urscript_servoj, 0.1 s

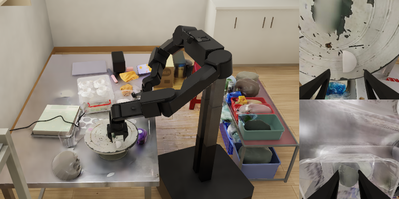R joints -13 46 61 -115 -53 -63 64, 247 -245 30, 6 -1 -100, -9 -100 0, 32. L joints 78 -21 -95 44 42 -69 -40, 558 183 161, 1 -4 -100, -99 16 -2, 59. Camera 835 1418 1278, -29 -77 -56, -94 35 0
servoj([-0.2306, 0.8069, 1.0679, -2.0075, -0.9312, -1.1058, 1.1222]) # right
rq_move(174) # right
servoj([1.3553, -0.3693, -1.6576, 0.7720, 0.7417, -1.2010, -0.6947]) # left
rq_move(106) # left

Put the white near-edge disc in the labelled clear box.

rq_move(186) # right
servoj([1.3287, -0.3593, -1.6610, 0.7522, 0.7143, -1.1963, -0.6658]) # left
rq_move(104) # left
